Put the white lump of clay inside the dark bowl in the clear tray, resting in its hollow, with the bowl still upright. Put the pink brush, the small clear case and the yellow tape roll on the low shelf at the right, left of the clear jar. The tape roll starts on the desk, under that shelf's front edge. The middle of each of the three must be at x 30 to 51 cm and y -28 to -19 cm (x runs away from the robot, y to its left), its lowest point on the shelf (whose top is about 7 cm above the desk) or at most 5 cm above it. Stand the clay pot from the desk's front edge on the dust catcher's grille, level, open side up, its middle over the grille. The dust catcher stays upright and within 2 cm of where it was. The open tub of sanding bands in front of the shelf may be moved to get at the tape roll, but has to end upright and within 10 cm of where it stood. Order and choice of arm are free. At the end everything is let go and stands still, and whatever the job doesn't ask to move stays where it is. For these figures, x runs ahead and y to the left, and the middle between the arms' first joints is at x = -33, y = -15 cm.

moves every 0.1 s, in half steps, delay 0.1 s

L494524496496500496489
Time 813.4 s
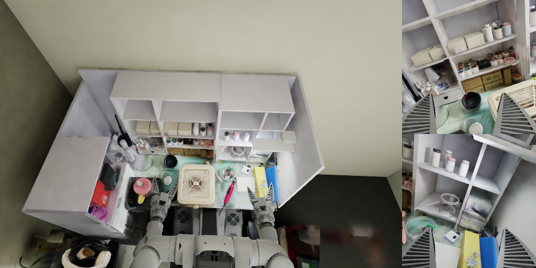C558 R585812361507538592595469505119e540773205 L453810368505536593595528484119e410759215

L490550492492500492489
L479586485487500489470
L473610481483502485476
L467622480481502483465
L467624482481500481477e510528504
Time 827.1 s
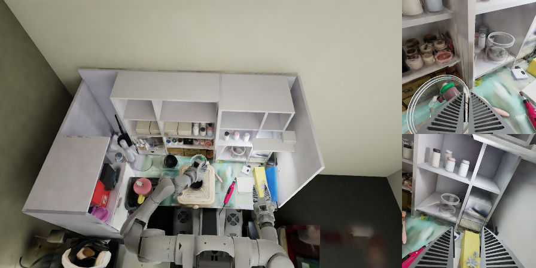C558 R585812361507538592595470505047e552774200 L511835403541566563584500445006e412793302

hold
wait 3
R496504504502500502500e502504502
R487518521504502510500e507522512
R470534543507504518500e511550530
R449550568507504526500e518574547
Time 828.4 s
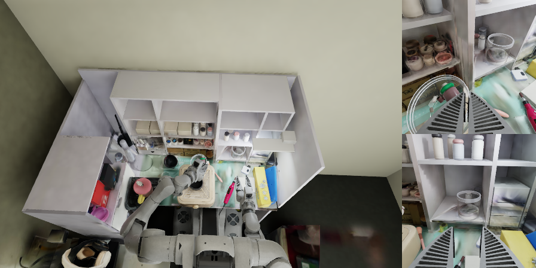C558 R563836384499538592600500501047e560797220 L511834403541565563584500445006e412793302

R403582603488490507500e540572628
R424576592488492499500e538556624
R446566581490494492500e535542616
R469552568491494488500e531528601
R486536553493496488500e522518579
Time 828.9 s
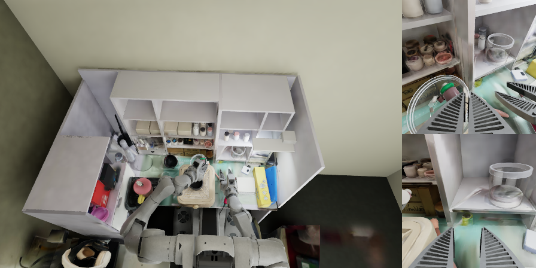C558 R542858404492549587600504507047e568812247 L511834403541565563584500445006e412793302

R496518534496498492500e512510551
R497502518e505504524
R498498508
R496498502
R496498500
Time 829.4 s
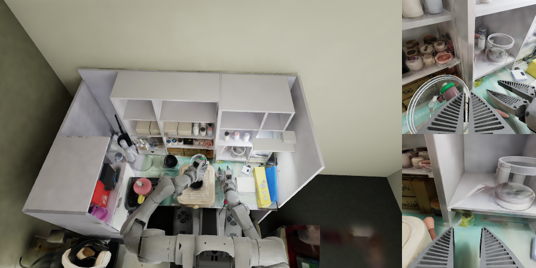C558 R541862410493552585600500508047e571814257 L511834403541565563584500445006e412793302

R496498502
R496498502
R496498500
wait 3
R497512522
R496526544
R495528566
R496530576
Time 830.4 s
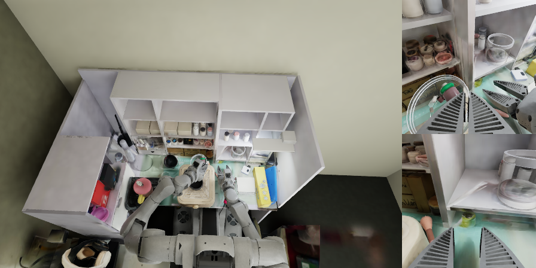C558 R540866415493553585600500508047e570815262 L511834403541565563584500445006e412793302

R495522568
R497514554
R498506536
R499502526
R499498514502500500460
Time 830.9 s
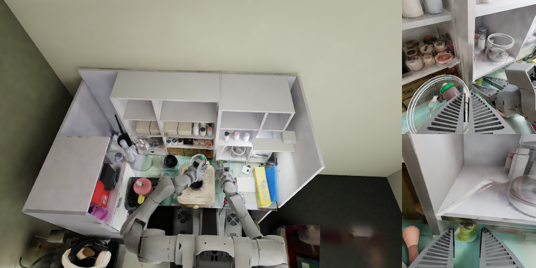C558 R539873427493553585600500508047e567815273 L511834403541565563584500445006e412793302

R498494508502500500460
R498494504502500500470
R498494504502500500470
R500494504502500500470
R500496502
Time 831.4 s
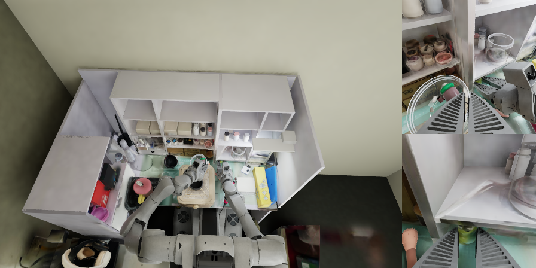C558 R539872428493552585600500508031e567815274 L511834403541565563584500445006e412793302

hold
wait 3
R501488480
R504478460
R511476433
R512470423
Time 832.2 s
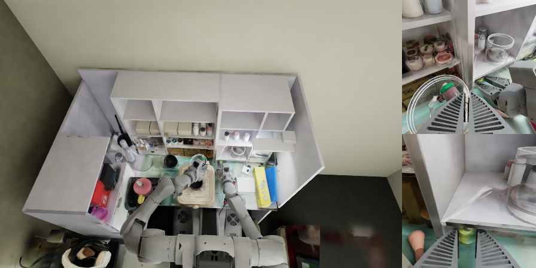C558 R539867424493550586600500508031e568815270 L511834403541565563584500445006e412793302

R509450436
R508426456
R506438496498502500490
R505456530500504500490
R504474580502508500490
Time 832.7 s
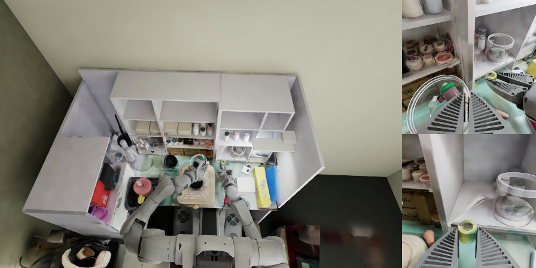C558 R541853415494551586600500507031e569814264 L511834403541565563584500445006e412793302

R505492612504510502490
R501500616504510502490
R501500606504508500490
R499506574
R500512548
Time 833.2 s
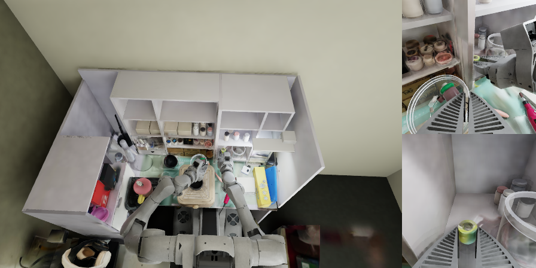C558 R542853439500549587600500500031e562813283 L511834403541565563584500445006e412793302

R499510522502502500514
R498502508502502500507
R498500500500500500506
hold
hold
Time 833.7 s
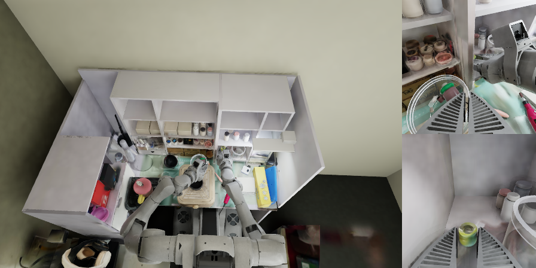C558 R542854443501548588600500499036e561812287 L511834403541565563584500445006e412793302

hold
hold
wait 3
R499486480
R500472458
R500460420
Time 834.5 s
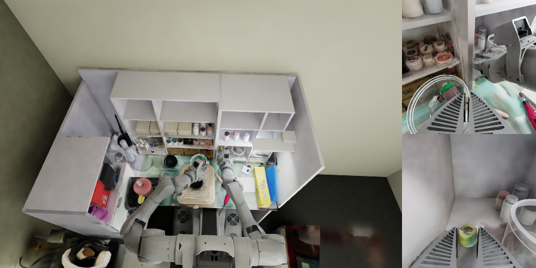C558 R542851441501548588600500499036e562813284 L511834403541565563584500445006e412793302

R501450396
R502462380494492498500
R504476374490482496500
R511504385484464491509
R511526399477450485509
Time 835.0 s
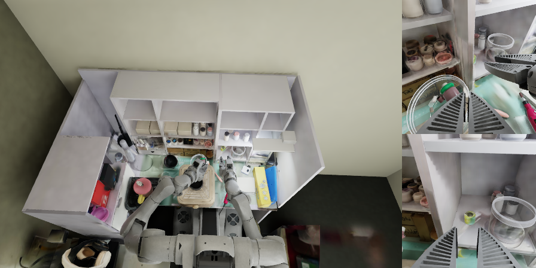C558 R542840416493552585600499509038e570814269 L511834403541565563584500445006e412793302

R520536413475444481511
R520536421477444481507
R525532431479444481510
R525532433477444481508e665412552
R533530438479446479510e653392559
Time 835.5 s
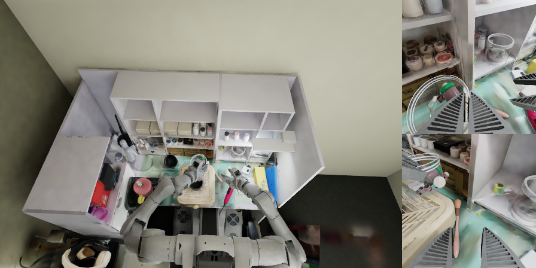C558 R542849393462571560582495558053e603806273 L511834403541565563584500445006e412793302

R537526444481446479507
R534520450483450483511
R537512468487458485509
R525504483491470488505
R518496497498478492500
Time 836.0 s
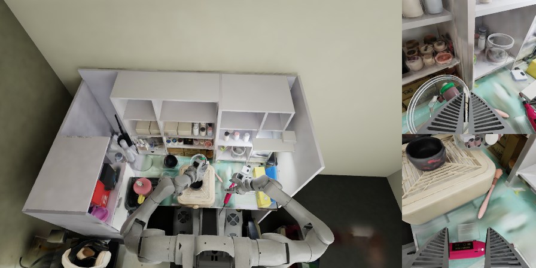C558 R547858375453585525548501588067e628785285 L511834403541565563584500445006e412793302

R506494504500488498500
R504494510
R500498506
hold
hold
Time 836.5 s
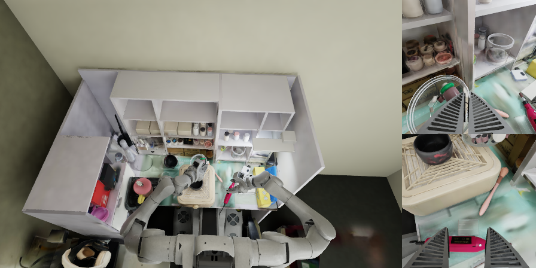C558 R548857375453586520542501591067e629782288 L511834403541565563584500445006e412793302

R492520506
R482538509
R474552511
R471560515
R475548513
R480530511
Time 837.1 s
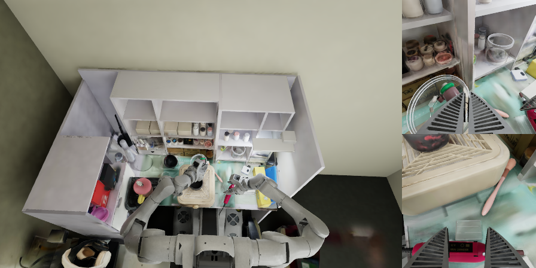C558 R545869376454586520541501591067e625787289 L511834403541565563584500445006e412793302

R488520509
R492516506
R494506504502498500460
R496500502502498500460
R496498500500500500460
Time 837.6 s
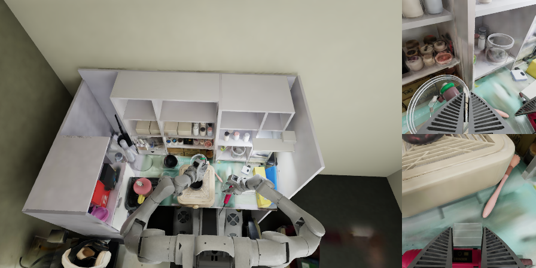C558 R543874378453586521541500591052e622790290 L511834403541565563584500445005e412793302

R498498500500500500460
R498500500500500500460
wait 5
R502476506
R505450512
R506424534504516504490
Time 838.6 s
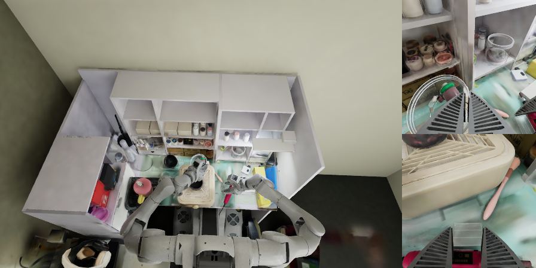C558 R542871378453586521541500591052e622790290 L511834403541565563584500445005e412793302

R504414548508532506490
R498446540506546506490
R490474533506554508490
R481492525507558512490
R475498523507558514490e394576467
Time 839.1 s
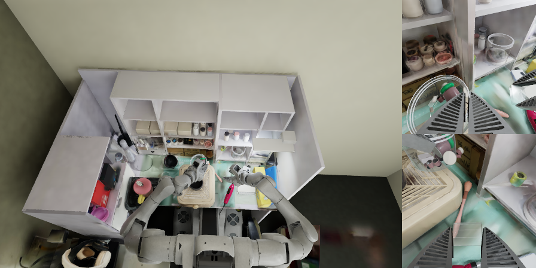C558 R545853394463581546572493569052e612798289 L511834403541565563584500445005e412793302

R475496529509558514490
R488488549513564511490e369556472
R489486555513570513490e340552471
R485484559513572515490e329538474
R480490577511562516490e352514505
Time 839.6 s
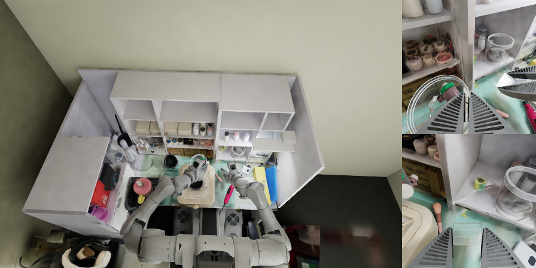C558 R545851406488572568597494524052e585812284 L511834403541565563584500445005e412793302

R483496599509550514490
R495500606506526508490
R499506602502508506490
R507514574e486484549
R504518546e485490523
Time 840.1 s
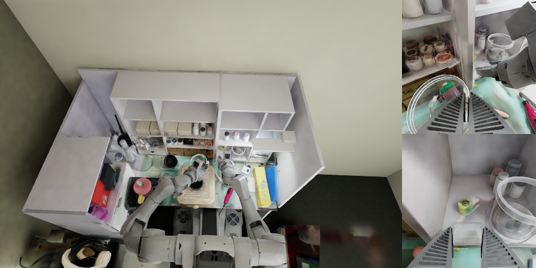C558 R543853428503569572600500496052e565811293 L511834403541565563584500445005e412793302

R497514518500500502514
R500502506500500500507
R500498502502500500506
hold
hold
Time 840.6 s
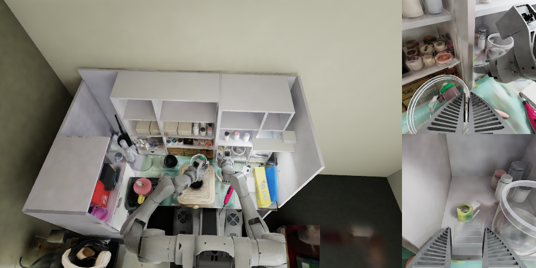C558 R543854432503568573600500496057e563810295 L511834403541565563584500445005e412793302

hold
hold
hold
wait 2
R499482482502500500500
R500464462504500500500
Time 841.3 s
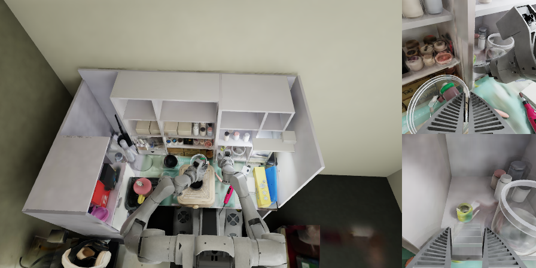C558 R543854431503568574600500496057e564811294 L511834403541565563584500445005e412793302

R498456424504494500500
R493450396504486500500
R492472378500468502495
R490492372498454504495e618508412
R495518388498446508484
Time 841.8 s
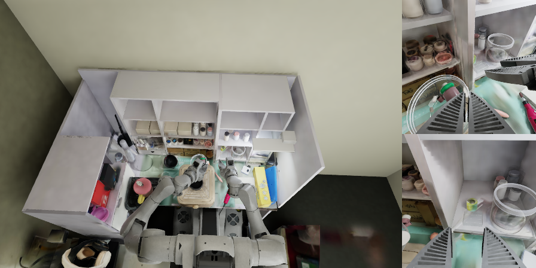C558 R541842411489564576599503512054e573813279 L511834403541565563584500445005e412793302

R494536408499440512487
R503562432500448510481
R507586444500456508487e632428450
R510580461498472504495
R513560479498486500500
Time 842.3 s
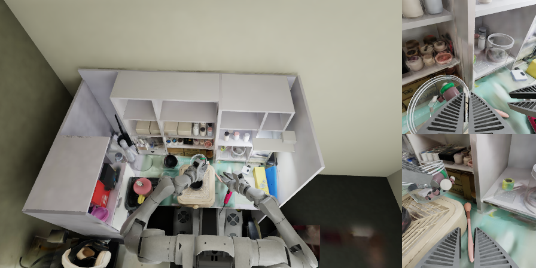C558 R538853392450560562583513553024e610803263 L511834403541565563584500445005e412793302

R506528494
R504510500
hold
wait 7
R494518506
R489536513
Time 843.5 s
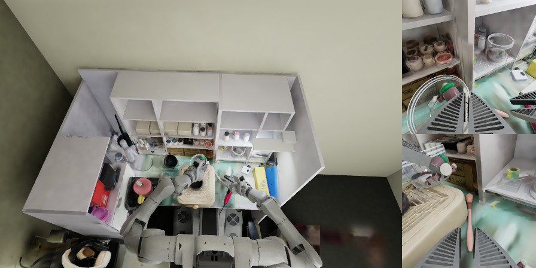C558 R538860390448561560581514557024e613801263 L511834403541565563584500445005e412793302

R485544521
R483548525
R487536523
R491520518
R495512512
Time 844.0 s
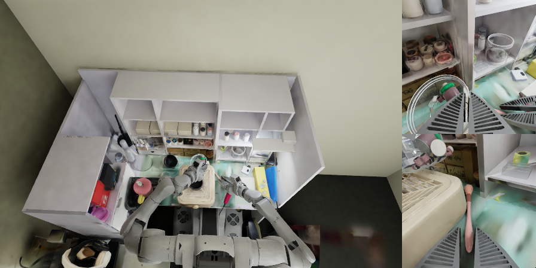C558 R535871394448561560581514557024e609804266 L511834403541565563584500445005e412793302

R494510508
R496506504500500502476
R496500502500500502476
R498498502500502500488
R498498500500502500488
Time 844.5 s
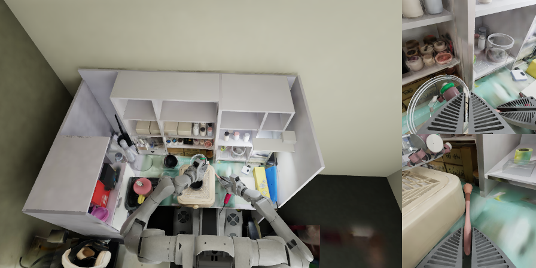C558 R534873395448561560581514557013e607805267 L511834403541565563584500445005e412793302

R498500498500500500488
R500504496
R502504498
hold
hold
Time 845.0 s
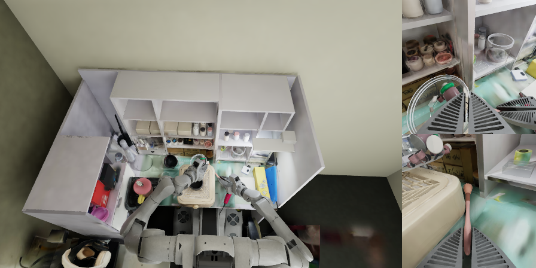C558 R534873395448561560581514557013e608805266 L511834403541565563584500445005e412793302

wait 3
R510478490
R517456479
R530430459
R539412444
R529422435496512502490
R515438429494524506490
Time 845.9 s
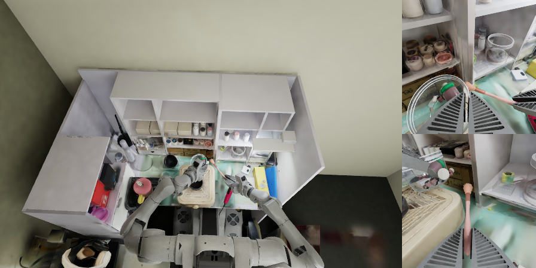C558 R542854390449559563583513555013e613800259 L511834403541565563584500445005e412793302

R487466435491540512490
R472486447491554516490
R461490474493556518490
R464490498495554516490
R477488555498538510490
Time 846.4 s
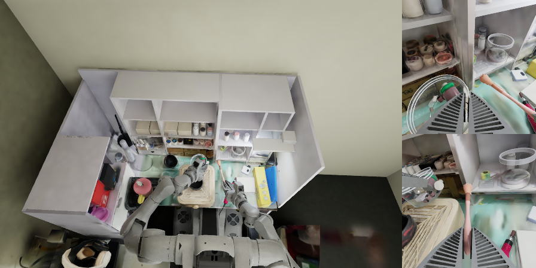C558 R539848379473559576596523516013e595805242 L511834403541565563584500445005e412793302

R483484601502522508490
R488488625502514504490
R486492625502510502490e429530615
R484492621502508500490
R483496613502508500490
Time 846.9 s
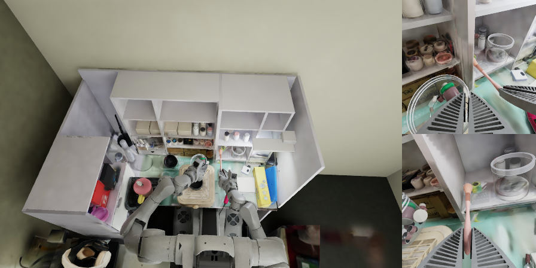C558 R536849403485559579596527498013e575814258 L511834403541565563584500445005e412793302

R490510585502506500490
R495520558
R498528534
R499526524
R501514512500500500514
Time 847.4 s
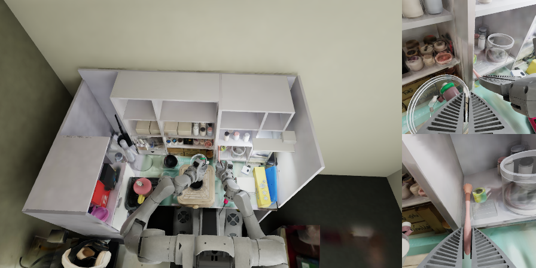C558 R534854418487559580596527495013e569815272 L511834403541565563584500445005e412793302

R500500506502500500510
R500498504502500500508
hold
hold
hold
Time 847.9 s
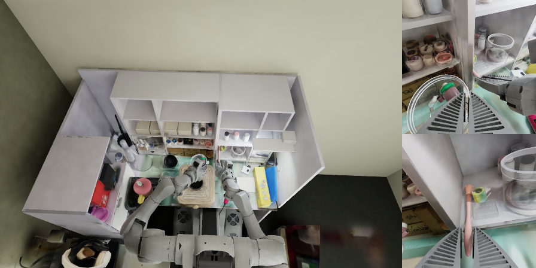C558 R534855419487558580596527495021e569815272 L511834403541565563584500445005e412793302

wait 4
R503478484
R506458466
R529442437
R552434417 Le479472515
R572442409500500498500 L524500489502506504495e479466527
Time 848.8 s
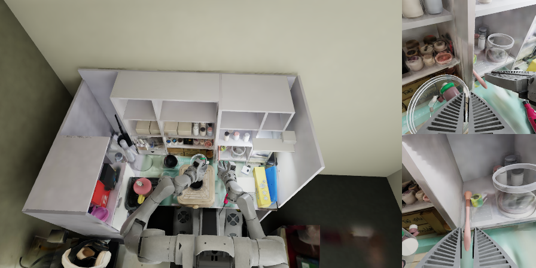C558 R539845412488557581596528495021e572814266 L511834402542565563584500445005e412793303

R582454406502498494500e530490413 L539498486506512508495
R592476406506498490500e555474385 L583494466508524508495
R592492404509496486500 L608492457513532511495
R604502405513498481500 L622490450515538511495e532476575
R602506405513498481500 L620484452515538511495e538468582
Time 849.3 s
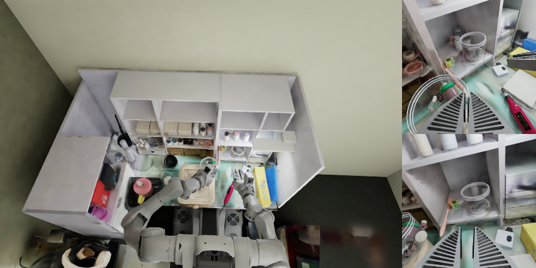C558 R562834391492551585598520497021e584808241 L529836394548565559571510431005e415789313

R600510403513498481500 L595490472514530509495
R600510403513498483500 L581506476510524510495
R594514408511498485500 L551546484506514506495
R588514416509500486500 L528572493502506502495e505492512
R569512437506500490500 L508588498e496498500
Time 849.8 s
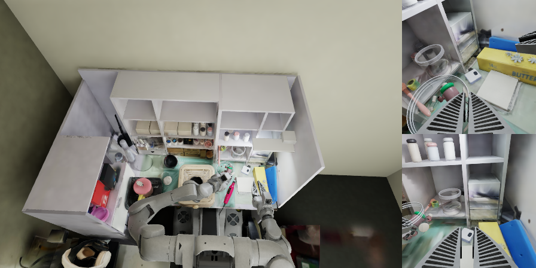C558 R588832371497538592600504501021e595783210 L550841385556564553553521418005e423786325

R550508456504500494500 L500588508
R527504477 L500584502
R512504489e484498493 L498576496
R504502498e486504497 L498554496
R506500500 L498538496
